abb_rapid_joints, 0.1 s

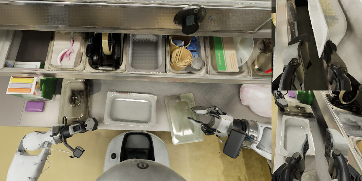R joints 17 20 -5 -137 -30 -46 -11, 282 -162 310, 30 95 -10, 88 -24 40, 28. L joints 130 -47 -116 -120 142 6 65, 244 219 95, 31 -93 -22, -7 21 -98, 22. Camera 239 24 762, 26 1 -97, 3 -100 0
T_ROB_R: MoveAbsJ [16.8,20.0,-4.8,-136.8,-30.2,-45.5,-11.2], vmax, fine, tool0;
T_ROB_R: g_MoveTo 27.6;
T_ROB_L: MoveAbsJ [129.5,-47.0,-115.6,-120.1,141.8,6.2,65.4], vmax, fine, tool0;
T_ROB_L: g_MoveTo 21.6;

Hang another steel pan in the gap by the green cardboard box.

T_ROB_R: g_MoveTo 27.5;
T_ROB_L: MoveAbsJ [125.5,-47.9,-109.1,-115.2,141.3,11.6,66.6], vmax, fine, tool0;
T_ROB_L: g_MoveTo 21.2;
